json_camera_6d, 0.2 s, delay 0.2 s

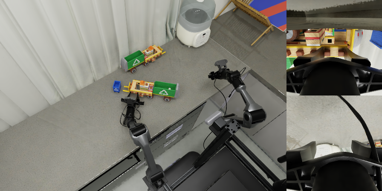R 504 -150 1389, -16 -17 97, -97 20 -13, 77. L -66 -11 1454, 19 -84 51, -98 -16 11, 45. Camera 1302, 0 -52 -85
{"right": {"position": [0.504, -0.150, 1.389], "rotation": [0.173, 0.965, 0.195, -0.972, 0.200, -0.126], "gripper": 0.077}, "left": {"position": [-0.066, -0.011, 1.454], "rotation": [0.005, 0.523, 0.852, -0.981, -0.162, 0.105], "gripper": 0.045}}

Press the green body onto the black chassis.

{"right": {"position": [0.504, -0.150, 1.389], "rotation": [0.173, 0.965, 0.195, -0.972, 0.200, -0.127], "gripper": 0.078}, "left": {"position": [-0.068, -0.011, 1.453], "rotation": [0.006, 0.521, 0.853, -0.981, -0.162, 0.106], "gripper": 0.060}}
